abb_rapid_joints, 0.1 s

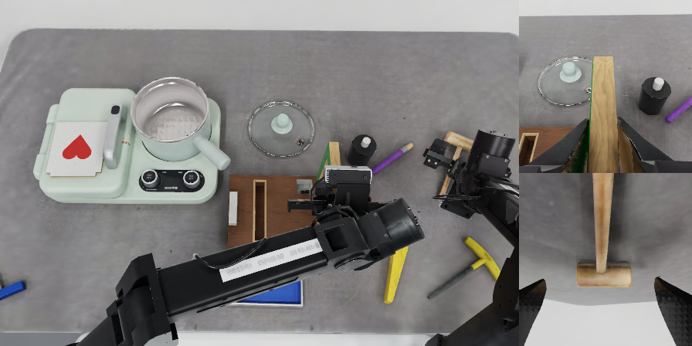R joints -17 100 55 2 4 -171, 436 -449 54, 61 -31 -72, 45 89 -1, 84. L joints -70 128 119 -49 -54 -53, 318 -135 192, 86 0 -51, 0 -100 0, 18. Camera 8 12 849, 44 -2 -90, 1 -100 3
T_ROB_R: MoveAbsJ [-16.9,100.3,55.0,1.9,3.7,-171.5], vmax, fine, tool0;
T_ROB_R: g_MoveTo 83.8;
T_ROB_L: MoveAbsJ [-70.3,127.6,118.8,-49.1,-54.5,-52.7], vmax, fine, tool0;
T_ROB_L: g_MoveTo 17.9;

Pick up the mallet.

T_ROB_R: MoveAbsJ [-17.1,104.8,58.0,3.0,3.6,-171.7], vmax, fine, tool0;
T_ROB_R: g_MoveTo 43.9;
T_ROB_L: g_MoveTo 0.0;
